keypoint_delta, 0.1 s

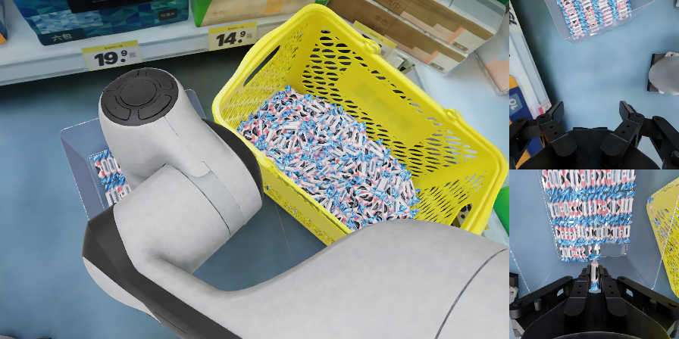R -25 656 94, 7 98 -17, 94 -1 34, 10. L -345 514 142, -2 100 -1, 5 0 -100, 85. Camera 830, 16 96 25, 99 -16 0

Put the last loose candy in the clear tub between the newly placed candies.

R507545494511500502492500497
